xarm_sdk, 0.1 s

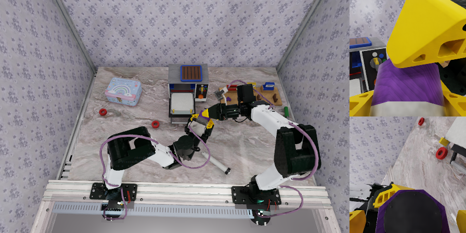R 295 -93 180, 1 96 -28, 48 -25 -84, 83. L 278 -83 168, 89 -44 7, -44 -90 -1, 52. Camera -167 13 906, 53 4 -85, 3 -100 -2
right.set_servo_cartesian([294.7, -93.0, 180.2, -108.3, -27.5, 8.1])
right.set_gripper_position(756)
left.set_servo_cartesian([277.7, -82.6, 168.5, -4.9, -86.2, 158.5])
left.set_gripper_position(474)

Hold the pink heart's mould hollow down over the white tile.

right.set_servo_cartesian([294.8, -93.0, 180.0, -108.3, -27.5, 8.1])
right.set_gripper_position(744)
left.set_servo_cartesian([277.7, -82.6, 168.0, -5.6, -86.3, 159.2])
left.set_gripper_position(368)
